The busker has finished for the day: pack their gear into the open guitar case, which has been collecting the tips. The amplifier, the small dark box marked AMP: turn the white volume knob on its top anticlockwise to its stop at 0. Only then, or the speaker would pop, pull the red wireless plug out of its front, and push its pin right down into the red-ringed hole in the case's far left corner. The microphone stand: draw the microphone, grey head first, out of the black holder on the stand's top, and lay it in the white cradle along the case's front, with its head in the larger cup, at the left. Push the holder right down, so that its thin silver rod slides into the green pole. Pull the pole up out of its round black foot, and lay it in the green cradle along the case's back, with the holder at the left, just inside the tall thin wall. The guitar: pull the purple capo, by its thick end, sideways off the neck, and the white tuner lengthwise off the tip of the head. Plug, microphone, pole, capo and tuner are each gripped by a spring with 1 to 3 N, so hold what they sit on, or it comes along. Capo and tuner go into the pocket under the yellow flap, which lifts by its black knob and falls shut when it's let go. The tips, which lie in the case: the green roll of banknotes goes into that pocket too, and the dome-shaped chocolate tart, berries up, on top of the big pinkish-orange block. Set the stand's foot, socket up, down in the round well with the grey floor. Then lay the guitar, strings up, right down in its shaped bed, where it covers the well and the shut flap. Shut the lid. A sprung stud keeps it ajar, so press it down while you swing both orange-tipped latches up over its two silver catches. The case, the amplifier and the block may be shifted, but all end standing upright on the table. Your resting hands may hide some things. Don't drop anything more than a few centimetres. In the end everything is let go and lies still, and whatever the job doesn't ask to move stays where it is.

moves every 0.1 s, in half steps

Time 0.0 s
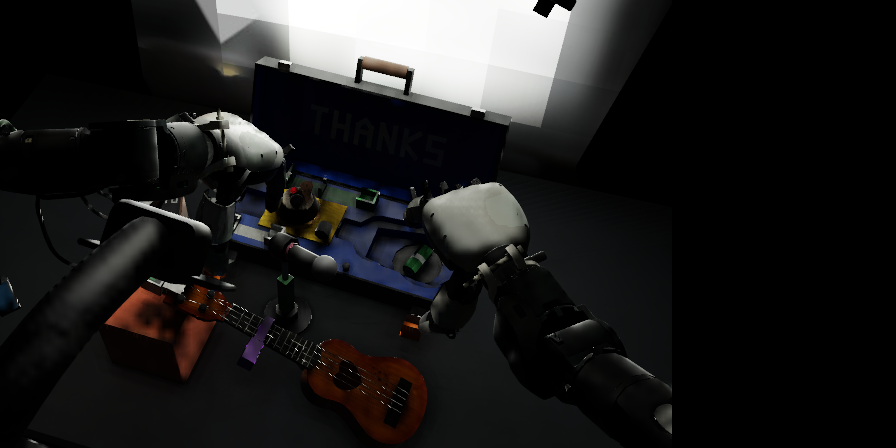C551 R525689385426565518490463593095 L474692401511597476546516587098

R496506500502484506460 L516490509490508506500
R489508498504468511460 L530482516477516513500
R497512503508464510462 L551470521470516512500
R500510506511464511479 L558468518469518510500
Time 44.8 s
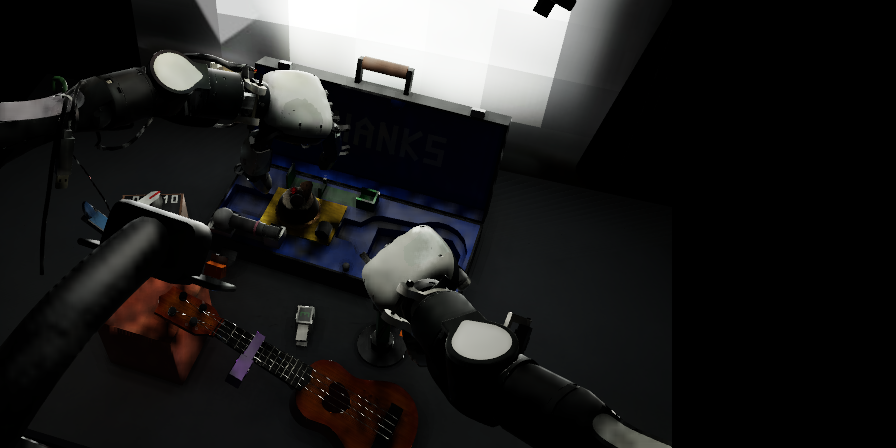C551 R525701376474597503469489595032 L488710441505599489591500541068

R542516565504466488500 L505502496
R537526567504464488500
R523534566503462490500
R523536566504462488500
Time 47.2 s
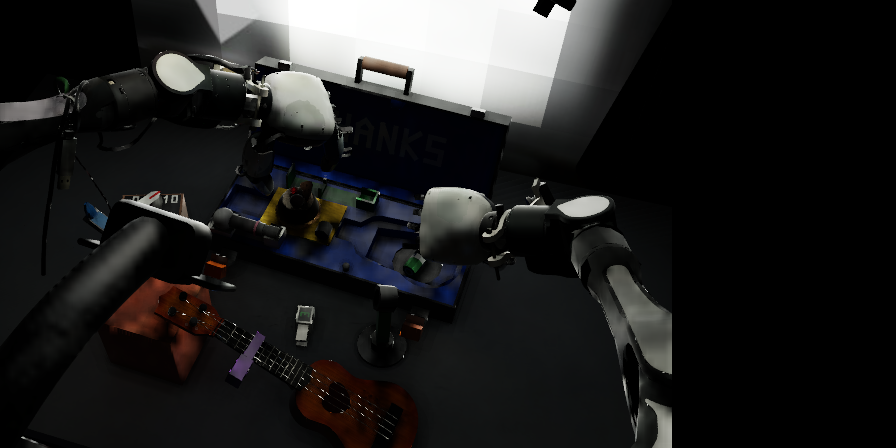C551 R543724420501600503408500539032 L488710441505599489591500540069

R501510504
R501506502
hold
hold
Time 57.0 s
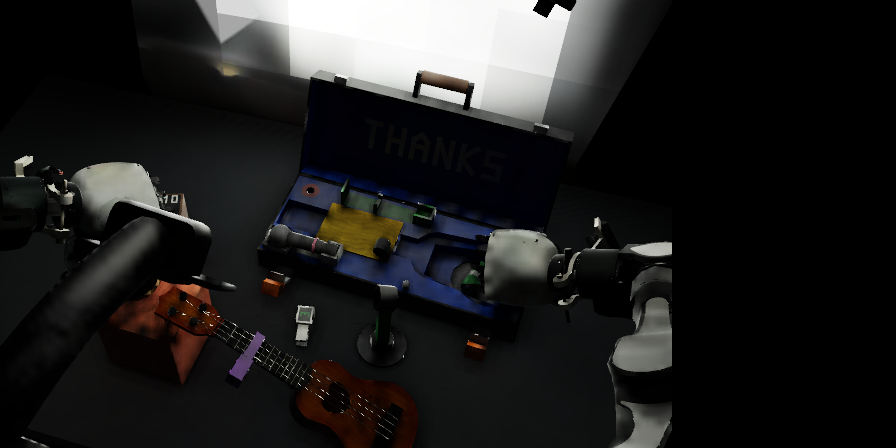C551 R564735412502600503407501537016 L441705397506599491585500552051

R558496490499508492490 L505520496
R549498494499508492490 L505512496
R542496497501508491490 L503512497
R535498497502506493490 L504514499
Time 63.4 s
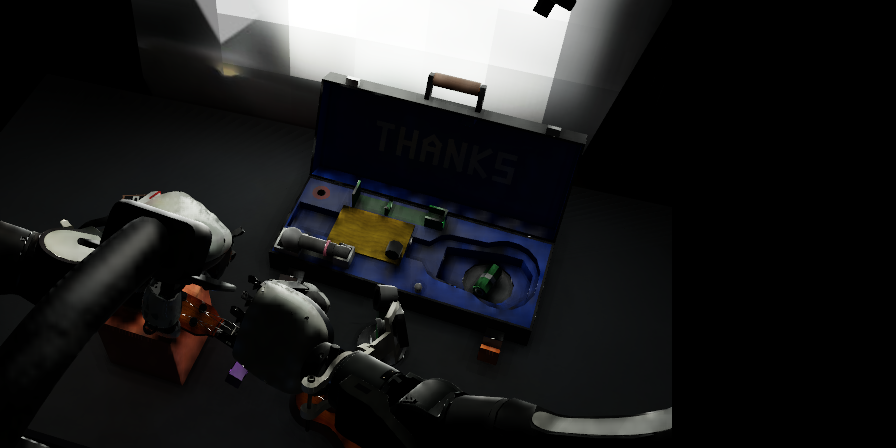C551 R487705372474595519419468549033 L459705386505599488548508587056

R440510472491486504500
R448508475493488503500
R465504486497492503500
R473508491496494501500
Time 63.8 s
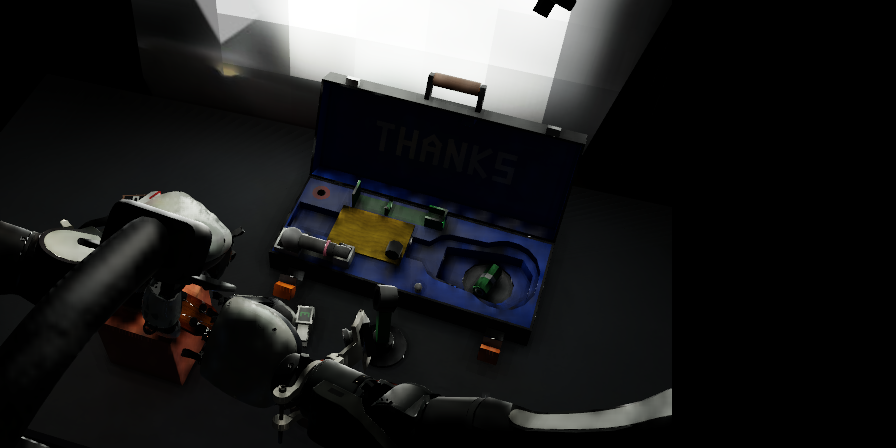C551 R479706368472595514416468545033 L459705386505599488548508587056

R477512496
R477514496496494500500
R481512496496494501500
R487510499
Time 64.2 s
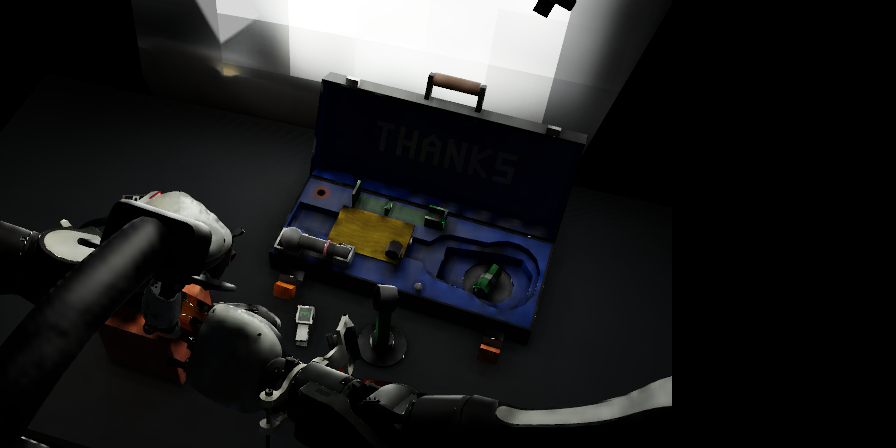C551 R475708367471595511415469542033 L459705386505599488548508587056

R487510501
R487510499498498501500
R486510497496496500500
R491508499
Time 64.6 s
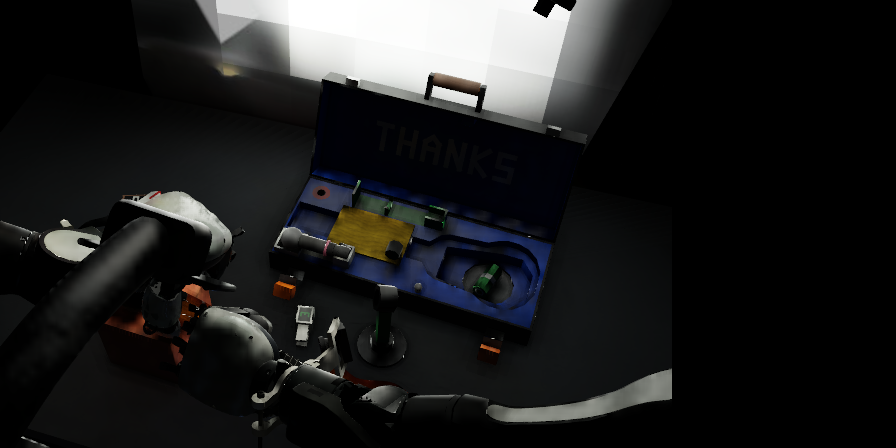C551 R473710366471595509414470542033 L459705386505599488548508587056

R496504500
hold
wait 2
R499514509 L500514500
R497526514 L500530500
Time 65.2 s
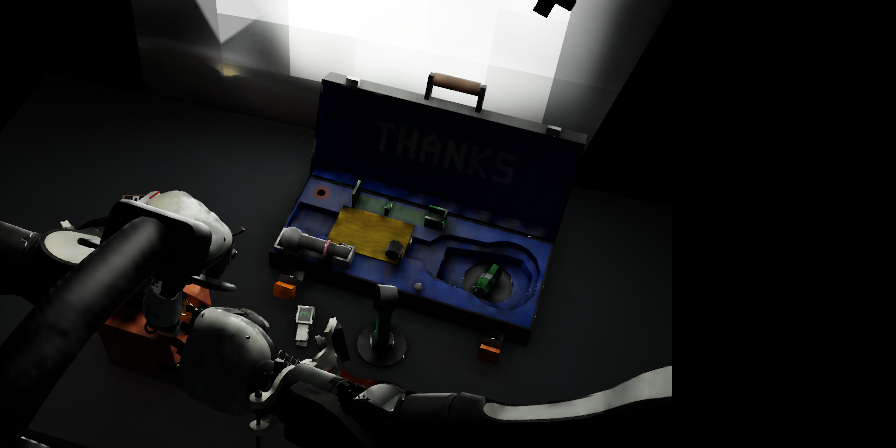C551 R472711367471595509414470541033 L459706386506599489547507588056

R498534516 L496540500
R496536517 L494540496
R498522511 L495526498501500502468
R500508504 L499512496501500502468
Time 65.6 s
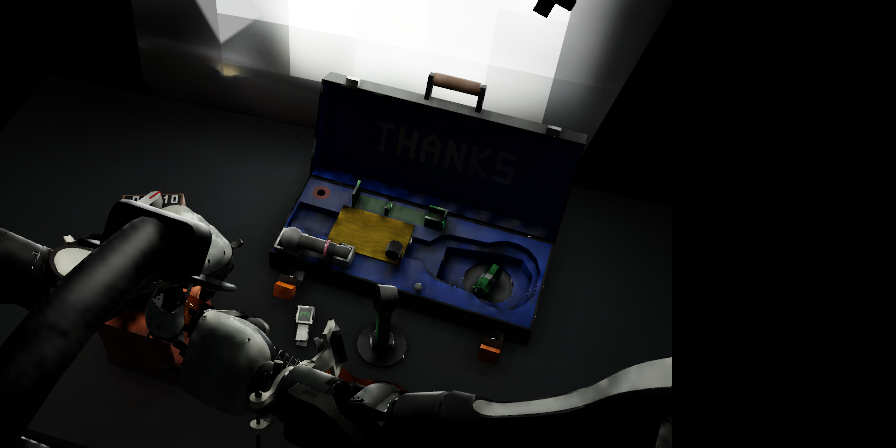C551 R472716370471595509414470541033 L458712386505599489547508588044

L500504496501500502477
L501502497498500501485
L499502498498500501485
L499502498500502500485
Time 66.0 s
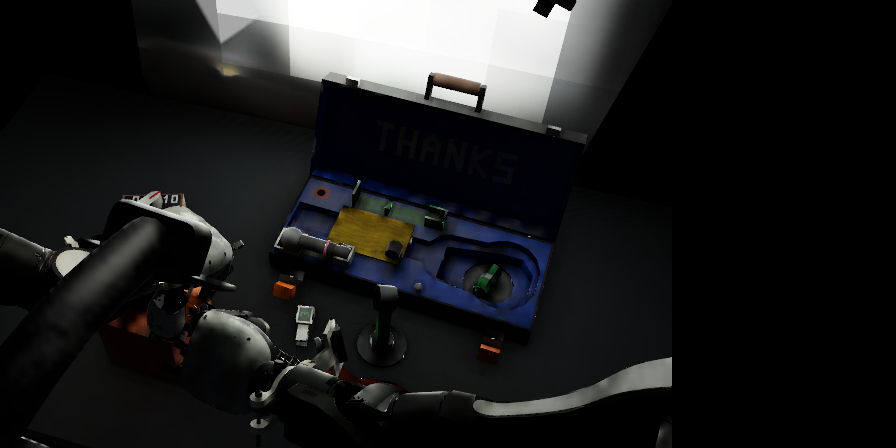C551 R472716370471595509414470541033 L458712386505599489546507588041

R500502500501500502472
R500502500501500502472
R500502500500502500481
R500500500500502500493
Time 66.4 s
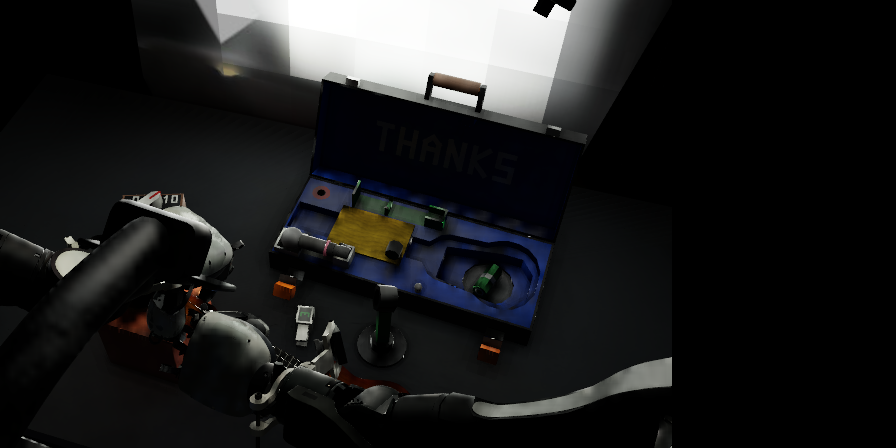C551 R472716370471595509414470542016 L458712386505599489547507588041

R500500500500500500493
R500500500500500500493
hold
hold
R492498486
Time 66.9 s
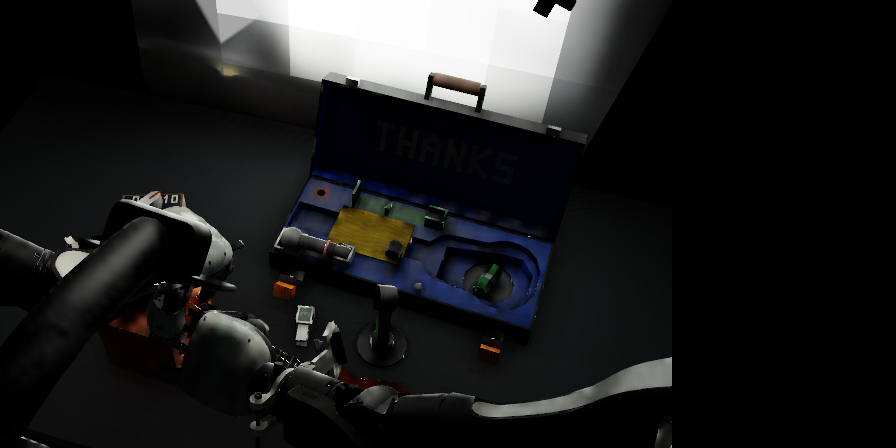C551 R472716370471595509414470542016 L458712386505599489547507588041

R485498473
R485498473
R482498470
R479498467 L500500504
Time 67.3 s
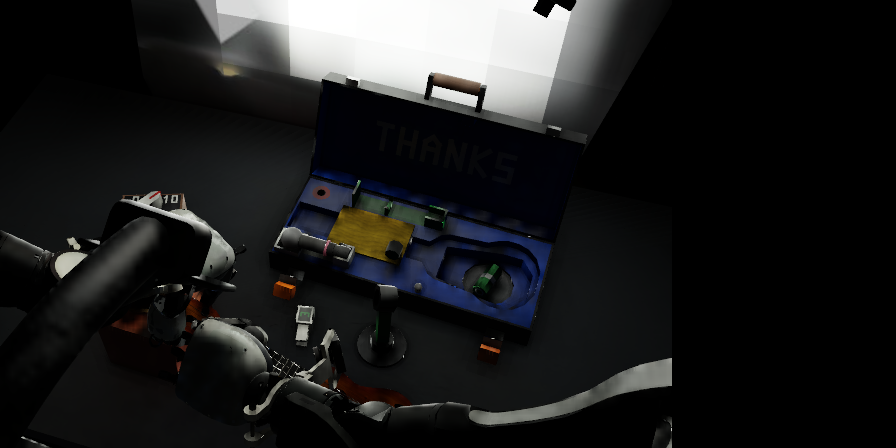C551 R472717367473596511415470543016 L459712385505599489549508587041

R476498466497496503490 L498498505
R478498472495494504490 L498498505
R482498475497496503490 L500498504
R488500479
